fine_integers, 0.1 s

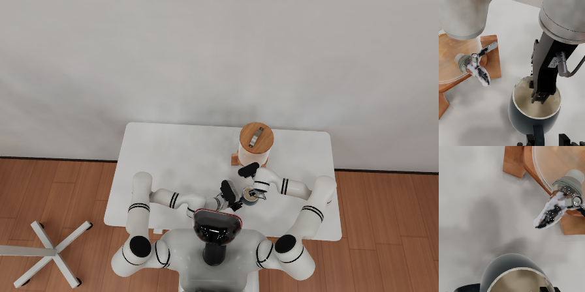R 292 -200 106, 13 -8 -99, 37 -92 12, 7. L 242 -99 135, 26 -52 -82, -90 -44 0, 36. Camera -20 -36 1354, 41 2 -91, 0 -100 -2
29164,-19976,10633,29800,5865,1752,735,24233,-9888,13524,23116,-14394,7354,3568

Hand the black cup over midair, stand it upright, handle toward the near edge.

29164,-19977,10633,29715,6396,1787,0,24257,-8722,14143,23219,-14364,7374,3594
